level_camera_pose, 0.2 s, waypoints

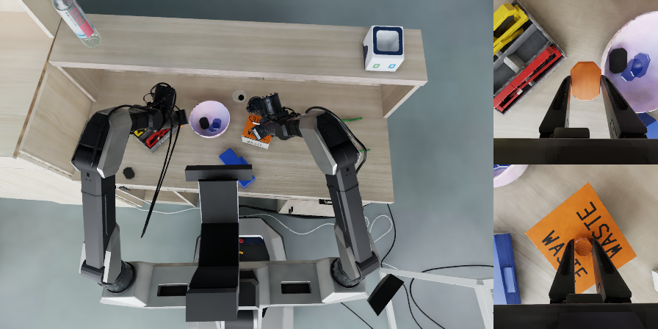R 39 917 434, -30 86 41, 81 0 59, 18. L -254 897 451, 9 90 43, 98 -16 14, 33. Camera 1002, -1 95 30, 100 1 0
R510729359470586541581500559018 L437724363509590543598484514033

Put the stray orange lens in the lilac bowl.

R510729359469586541581500559000 L444724365512589545598483507000
